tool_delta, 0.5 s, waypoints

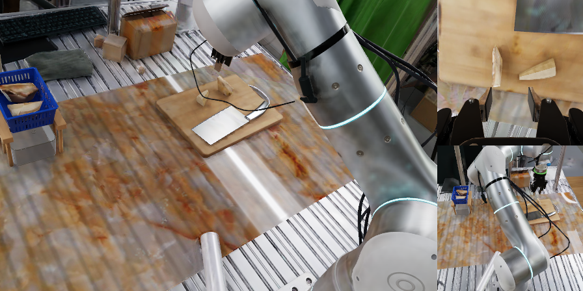R 181 677 1013, 0 100 0, -63 0 -77, 45. Camera 804, 17 70 69, 97 -24 0

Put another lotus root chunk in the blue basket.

R517475510500500506499
